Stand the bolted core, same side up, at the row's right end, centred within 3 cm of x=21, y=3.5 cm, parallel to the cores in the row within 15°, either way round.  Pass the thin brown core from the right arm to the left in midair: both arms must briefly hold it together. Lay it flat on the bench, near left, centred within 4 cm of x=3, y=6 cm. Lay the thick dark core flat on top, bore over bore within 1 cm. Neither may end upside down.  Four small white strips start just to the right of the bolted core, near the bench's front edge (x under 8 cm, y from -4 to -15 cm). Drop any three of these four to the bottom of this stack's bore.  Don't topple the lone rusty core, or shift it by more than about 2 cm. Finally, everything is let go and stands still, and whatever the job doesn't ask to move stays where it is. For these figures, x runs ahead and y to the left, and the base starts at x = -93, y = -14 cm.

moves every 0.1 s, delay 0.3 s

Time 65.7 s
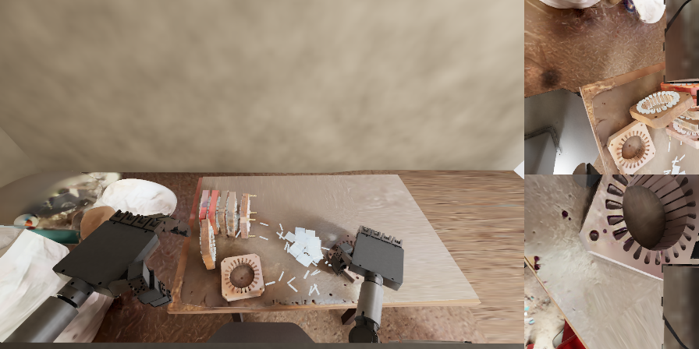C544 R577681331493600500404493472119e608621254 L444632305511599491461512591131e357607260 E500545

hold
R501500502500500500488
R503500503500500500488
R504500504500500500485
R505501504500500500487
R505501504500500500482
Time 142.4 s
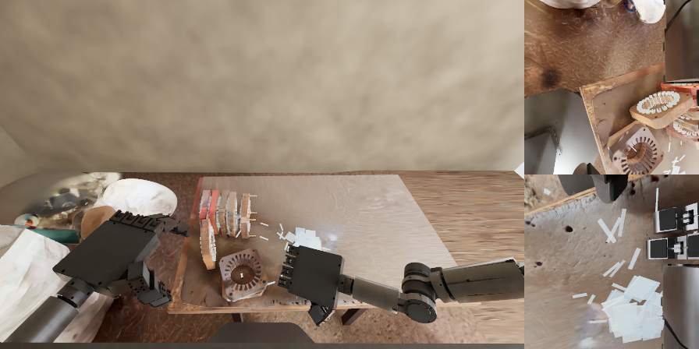C544 R538682311533593516538502407051e629594283 L444632305511599491462512591131e357607260 E500545

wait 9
R500495500
R500491500
R500484500
R499478500
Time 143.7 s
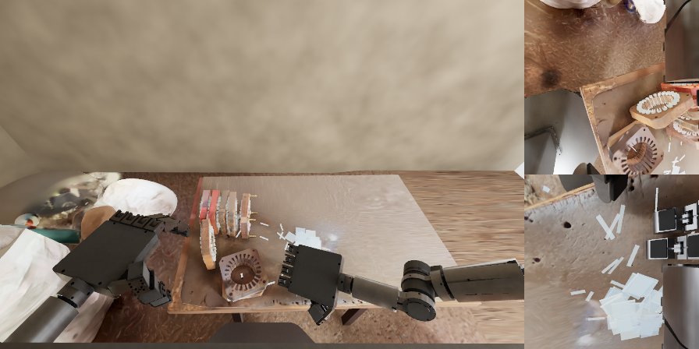C544 R538682311533593516538503408051e630594282 L444632305511599491462512591131e357607260 E500545

R499483500e511503491
R500491500e509506490
R500497500
hold
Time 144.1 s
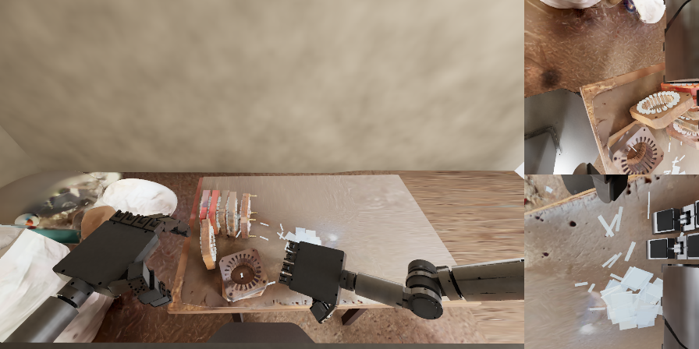C544 R538676311533593516538503408051e633593281 L444632305511599491461512591131e357607260 E500545

hold
hold
R497498499500500501500e499501500
R489495497500501504500e496502501
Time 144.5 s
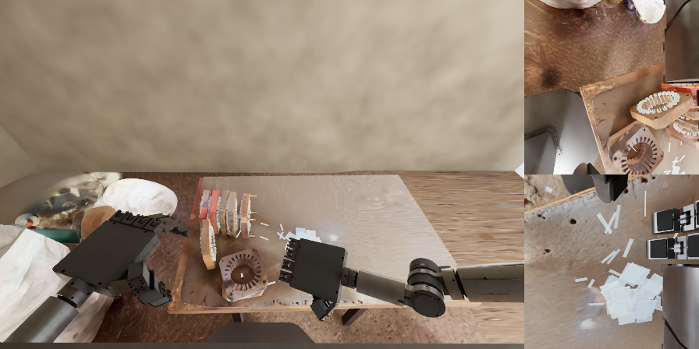C544 R538674311533593516538502408051e635594279 L444632305511599491462512591131e357607260 E500545

R479490495499503507500e491504503
R473486493498506510500e487506504
R471485493498508511500e484507504
R473487495498510510500e480508504
R479491497497513508500e478509504
R488498498497515504500e477509503
